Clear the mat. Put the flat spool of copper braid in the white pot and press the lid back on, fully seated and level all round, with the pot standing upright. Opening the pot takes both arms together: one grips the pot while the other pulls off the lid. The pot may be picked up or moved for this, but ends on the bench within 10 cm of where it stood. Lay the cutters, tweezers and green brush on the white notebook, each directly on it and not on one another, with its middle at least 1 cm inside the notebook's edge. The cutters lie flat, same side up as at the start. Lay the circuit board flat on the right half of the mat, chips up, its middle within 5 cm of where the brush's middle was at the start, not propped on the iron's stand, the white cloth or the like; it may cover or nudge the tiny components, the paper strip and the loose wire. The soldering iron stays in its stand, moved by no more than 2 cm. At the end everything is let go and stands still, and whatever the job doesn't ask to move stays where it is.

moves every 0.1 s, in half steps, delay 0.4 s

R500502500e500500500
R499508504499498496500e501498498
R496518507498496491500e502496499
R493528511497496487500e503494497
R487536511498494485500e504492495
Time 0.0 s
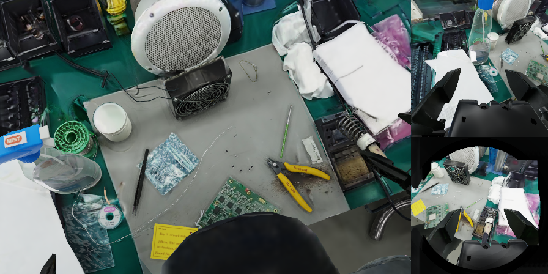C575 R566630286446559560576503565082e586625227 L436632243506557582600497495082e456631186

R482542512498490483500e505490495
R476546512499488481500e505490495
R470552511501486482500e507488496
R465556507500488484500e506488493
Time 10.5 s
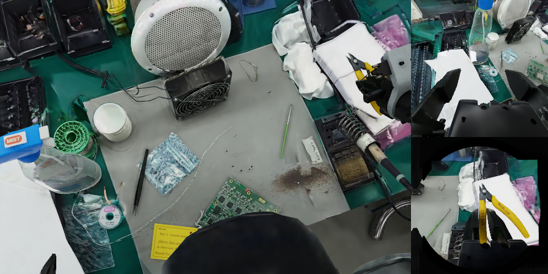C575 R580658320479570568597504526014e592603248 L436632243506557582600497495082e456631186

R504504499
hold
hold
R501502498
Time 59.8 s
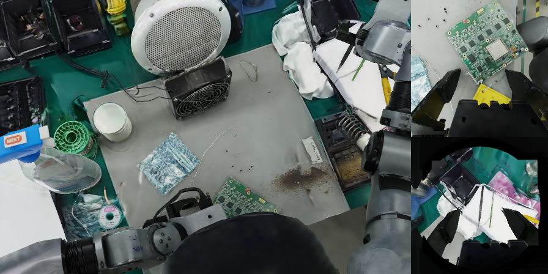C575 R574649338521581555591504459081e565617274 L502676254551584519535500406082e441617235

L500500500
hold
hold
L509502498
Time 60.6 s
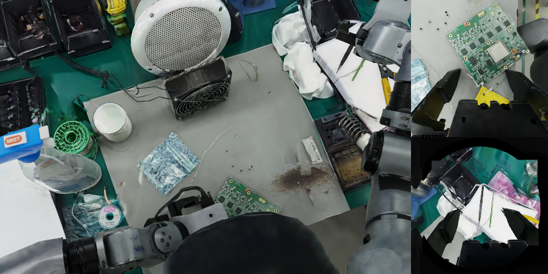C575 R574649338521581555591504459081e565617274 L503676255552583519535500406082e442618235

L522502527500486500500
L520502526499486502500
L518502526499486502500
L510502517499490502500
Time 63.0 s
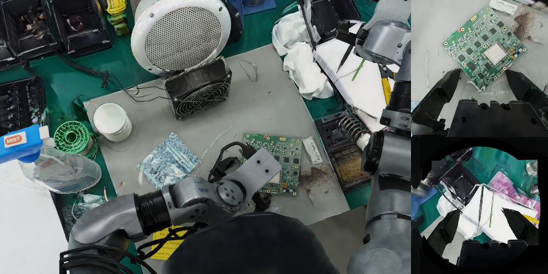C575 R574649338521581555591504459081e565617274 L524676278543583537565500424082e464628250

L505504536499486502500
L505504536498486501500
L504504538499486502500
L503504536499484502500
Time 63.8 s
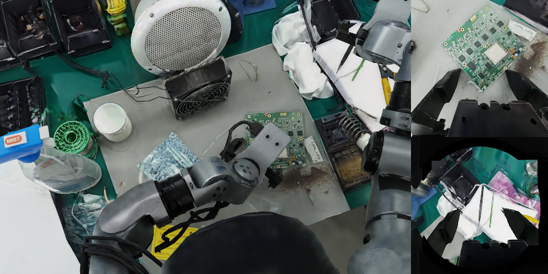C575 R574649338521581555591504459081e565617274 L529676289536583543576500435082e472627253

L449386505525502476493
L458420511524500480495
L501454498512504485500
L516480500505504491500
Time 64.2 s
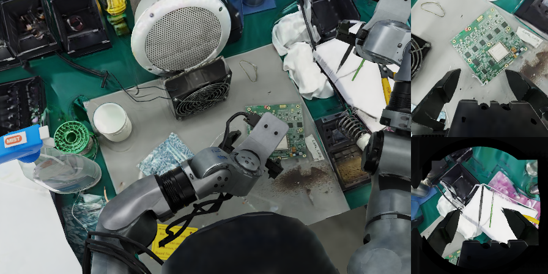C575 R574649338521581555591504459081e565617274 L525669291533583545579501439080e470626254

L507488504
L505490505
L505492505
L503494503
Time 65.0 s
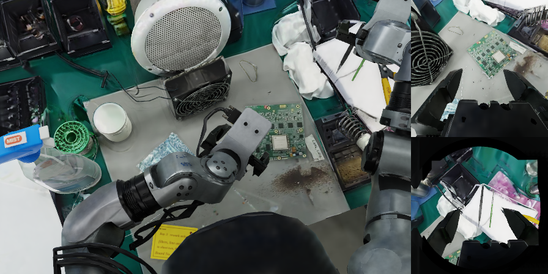C575 R574649338521581555591504459081e565617274 L520660292540575552579500439075e461624252

hold
L499498504504496501500e502506499
L489492516512488501500e507520489
L468482533522474504500e513540476
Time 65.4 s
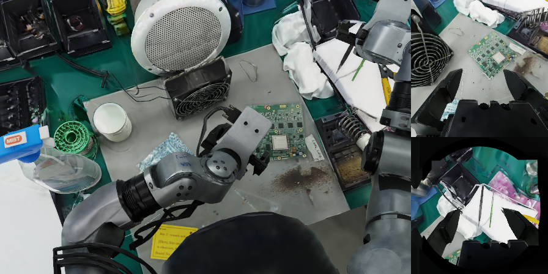C575 R574649338521581555591504459081e565617274 L520659292540575553579501439075e462625251

L434474551531454508500e518554464
L395468558536434514500e523562452
L351472553534418522500e528560443
L318484529526408528500e529556439
L305496499514406533500e526546441
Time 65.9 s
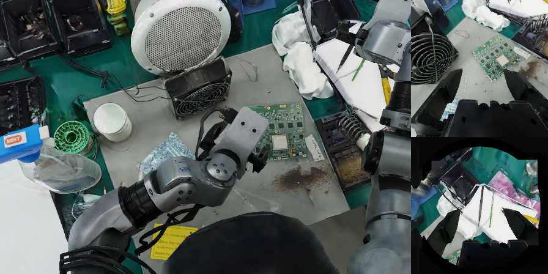C575 R574649338521581555591504459081e565617274 L516658296532570564587506450075e464631247

L327504474506418531500e522534450
L380502469502444523500e515520467
L441498482500474515500e506508485
L483496493500494506500
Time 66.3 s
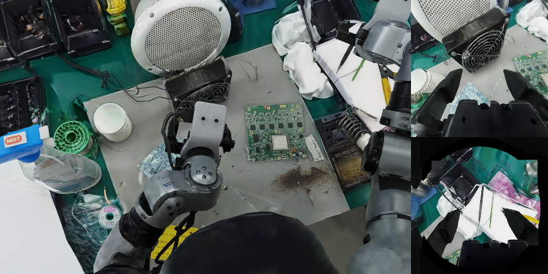C575 R574649338521581555591504459081e565617274 L489657301485561578597522502075e468640238

hold
L504500499
L507500498
L507502498
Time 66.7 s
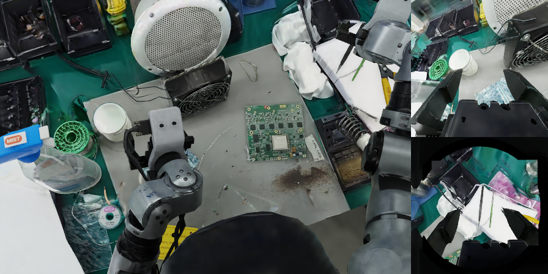C575 R574649338521581555591504459081e565617274 L473657297461558572592531526075e470644233

L507502498
L507502498
hold
hold
hold
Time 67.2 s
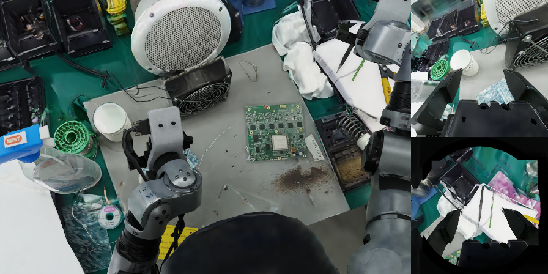C575 R574649338521581555591504459081e565617274 L474657297461557572592531525075e470644232

hold
L490496508503490497500e505498505
L463486521509466488500e513496514
L429478532519436476500e524492527
L404476532523414467500e530488533
L402488519523408463500e534486534
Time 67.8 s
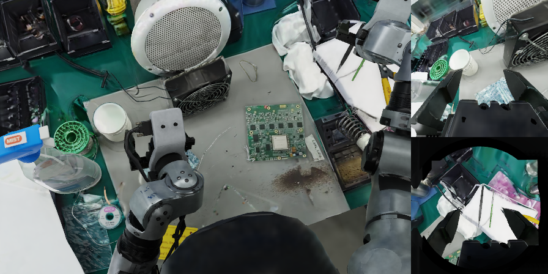C575 R574649338521581555591504459081e565617274 L474657297461557572592531525075e471643233

L415500506518416465500e531486531
L441506496511440476500e519488520
L468504497505468489500e509494511
L488500499503488497500
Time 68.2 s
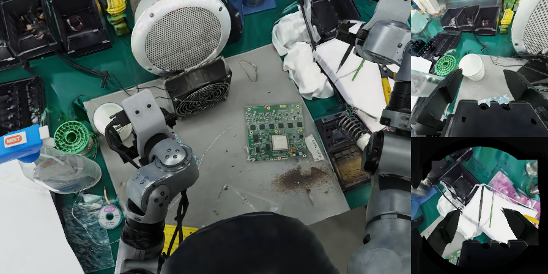C575 R574649338521581555591504459081e565617274 L462653303443558558576511564075e475642237

L497496503
L501494504
L501494504
L501494504
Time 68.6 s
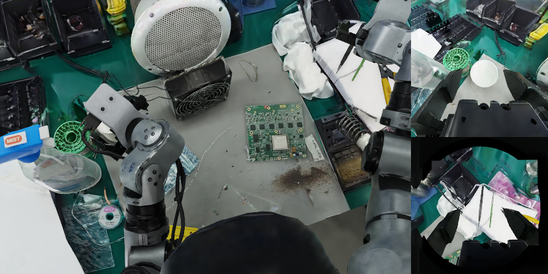C575 R574649338521581555591504459081e565617274 L454655302436562544558502582075e478641240

L501494504
L501496502
hold
hold
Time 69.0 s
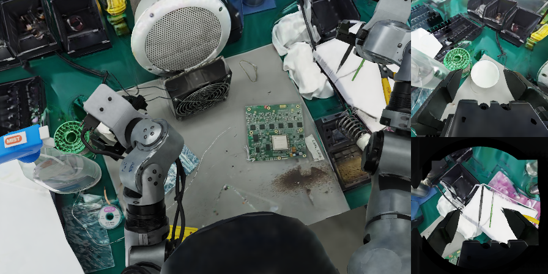C575 R574649338521581555591504459081e565617274 L454654302435562544557501582075e478641240

hold
L498510506
L495522509
L494530513
L496530507
L499530504e510504494
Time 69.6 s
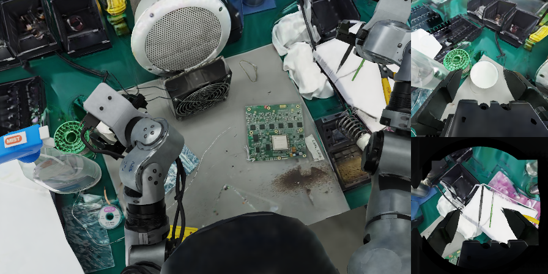C575 R574649338521581555591504459081e565617274 L454654302435562544557501582075e478641240

L500520500e510504494
L499516498
L495514496
L497512497498500501460
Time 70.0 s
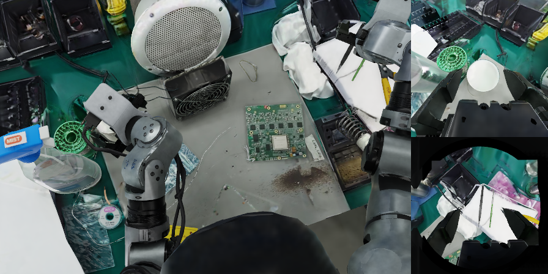C575 R574649338521581555591504459081e565617274 L453659304435562545557500582075e478641240

L499508498498500501460
L501506498498500499460
L499506498498500499460
L501506498498500499460
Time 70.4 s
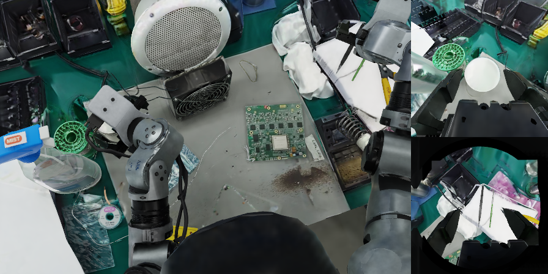C575 R574649338521581555591504459081e565617274 L453661304435562545557500582062e479641240

L501506498
L501466498
L501426498
L501430498
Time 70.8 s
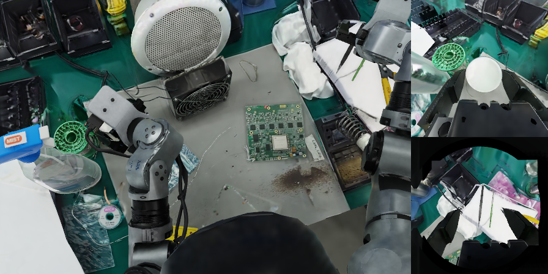C575 R574649338521581555591504459081e565617274 L453661304435562545557500582062e479641240

L504466499
L503494497
L502496501
L502496501
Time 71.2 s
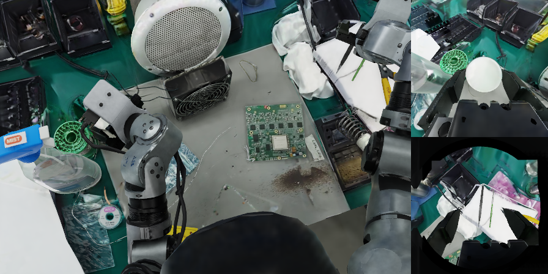C575 R574649338521581555591504459081e565617274 L453652304435561544557501582062e479640242

L503496503
L501496502
hold
hold
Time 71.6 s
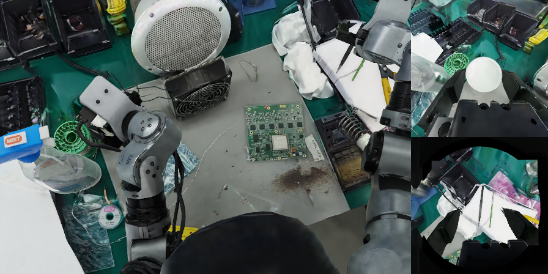C575 R574649338521581555591504459081e565617274 L453652304435562544557502582062e479639243

hold
hold
L499500502504504501490e495504495
L496496505508516500490e481510485
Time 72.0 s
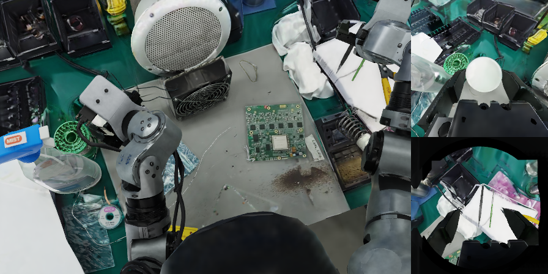C575 R574649338521581555591504459081e565617274 L453652304435562544557501582062e479639243

L500492508517536498490e461518469
L519486507521558499490e444522454
L549480501523578500490e438520440
L587478486518592501490e435514433
L613484465512600501490e438506431
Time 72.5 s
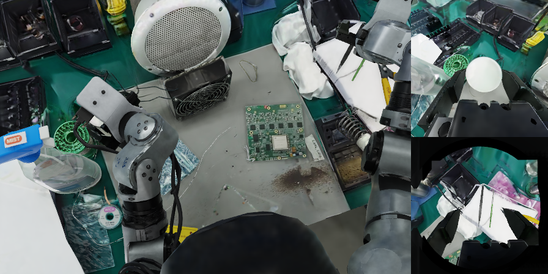C575 R574649338521581555591504459081e565617274 L452651304439560551563498578062e475640240

L627494443504598499490e445500435
L621502436499584498490e458496447
L587504447495558496490e474496466
L546504469497530497490e488498484
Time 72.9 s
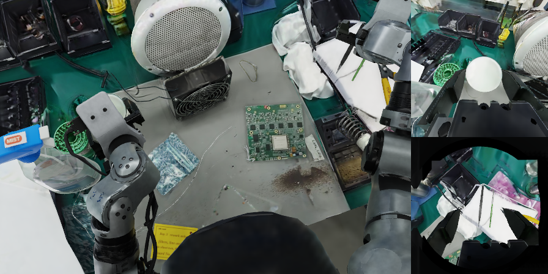C575 R574649338521581555591504459081e565617274 L461648302471552580592493538062e465643230

L516506486497510497490
L502506494
L497506495
L497506497
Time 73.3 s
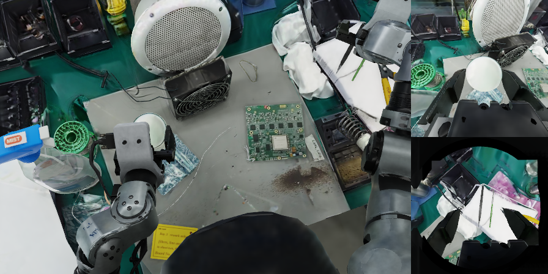C575 R574649338521581555591504459081e565617274 L478648293504553585600493500062e459642222

L497506497
L494506498
L494504498
L494502500
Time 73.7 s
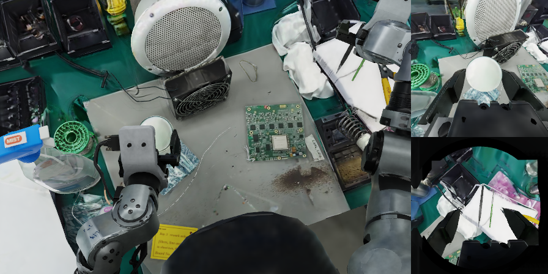C575 R574649338521581555591504459081e565617274 L479648293506553585600492498062e459643222

hold
hold
hold
hold
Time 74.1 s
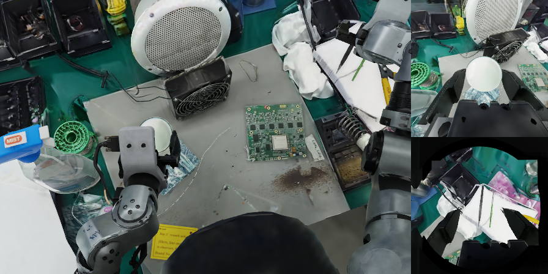C575 R574649338521581555591504459081e565617274 L478649293505554584600492499062e459643222

L504498501501504502490e498498501
L517496505503514503490e490494506
L536492506505526505490e482488512
L556490507505540505490e474482518
L568494500504552507490e469476521
L572500493502558509490e468470520
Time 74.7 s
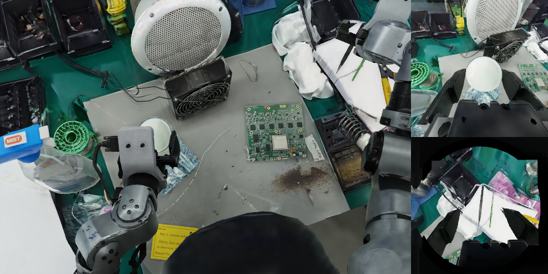C575 R574649338521581555591504459081e565617274 L478649293507553584600493497062e457642222

L569508482499562510490e466466520
L563514474495560509490e466464518
L551520464491556510490e469464516
L542520462489552509490e473466515
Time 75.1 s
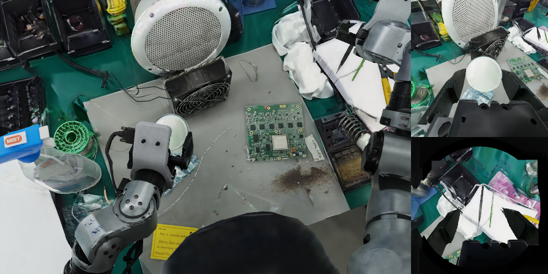C575 R574649338521581555591504459081e565617274 L488647293528552581595497469062e453638225

L528522464489544509490e478468513
L516518471492532508490e483474510
L509512482495520505490e490484506
L505504491497510503490e495492505
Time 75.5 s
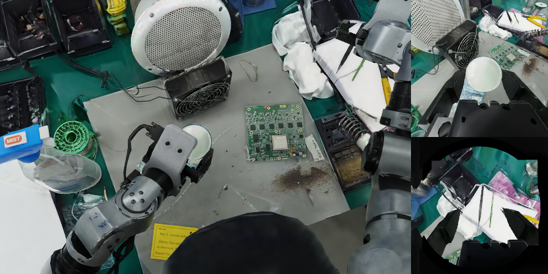C575 R574649338521581555591504459081e565617274 L497650287550558564579500438062e447632227

hold
L499498504
hold
L497498503
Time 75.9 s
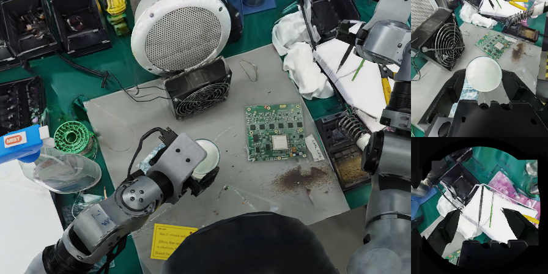C575 R574649338521581555591504459081e565617274 L500653283558562553568499427062e444628228

hold
hold
hold
hold
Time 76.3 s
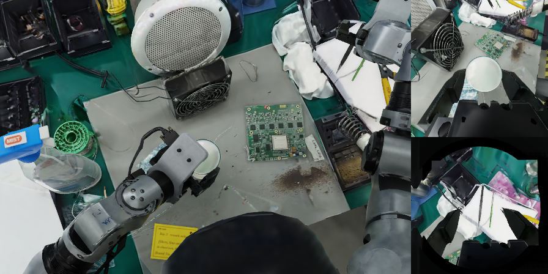C575 R574649338521581555591504459081e566617274 L500653283557563553568500427062e444628229

Re501502498
R497502503503500503500e501504498
R496506507505498504500e501506496
R492508512509498505500e502510494
R489512518513496506500e502512492
R486512521515494506500e500516492
R482512526519492507500e501516490
R479510530523490508500e501518488
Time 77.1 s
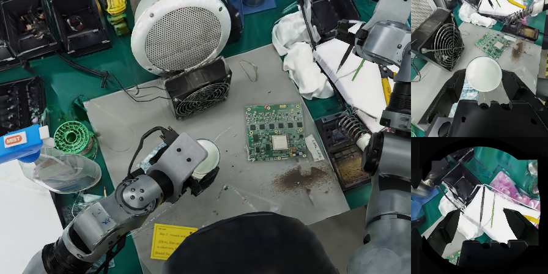C575 R573650339519580557591507459081e566618274 L500653283557563553568500427062e444628229

R477510531527488507500e502520486
R471506531529484508500e502522484
R464502532531478506500e502522484
R459498530533474507500e503522482
